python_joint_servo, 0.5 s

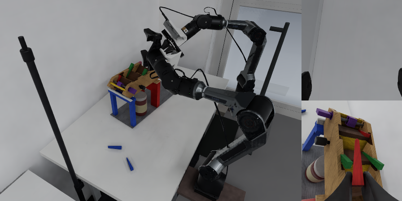R joints 34 91 -93 16 42 -61, 367 2 337, 57 59 -57, 80 -24 55, 9. L joints -10 69 -56 49 -35 40, 362 138 443, 79 -56 25, 23 -11 -97, 88. Camera -27 787 775, 38 -68 -63, -87 -49 0
right.servo_j([0.592, 1.592, -1.631, 0.286, 0.735, -1.069])
right.gripper.move(0.009)
left.servo_j([-0.174, 1.210, -0.969, 0.852, -0.610, 0.692])
left.gripper.move(0.088)

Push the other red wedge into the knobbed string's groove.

right.servo_j([0.652, 1.659, -1.697, 0.007, 0.704, -1.200])
right.gripper.move(0.000)
left.servo_j([-0.185, 1.163, -1.081, 0.671, -0.353, 0.530])
